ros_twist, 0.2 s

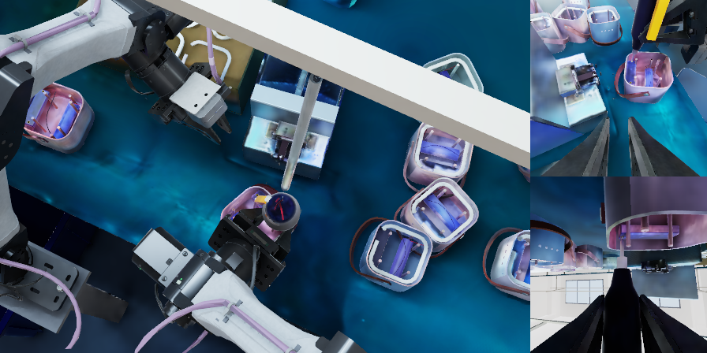R 215 -29 127, 82 -21 -53, 27 96 3, 32. L 297 105 128, -22 -78 -58, -97 25 3, 17. Camera 37 -93 1090, 23 11 -97, 43 -90 0

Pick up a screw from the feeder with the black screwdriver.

right_twist: {linear: {x: 0.022, y: 0.007, z: 0.042}, angular: {x: 0.00, y: 0.05, z: -0.09}}
right_gripper: {position: 0.000}
left_twist: {linear: {x: 0.000, y: 0.000, z: 0.000}, angular: {x: 0.00, y: 0.00, z: 0.00}}
left_gripper: {position: 0.018}
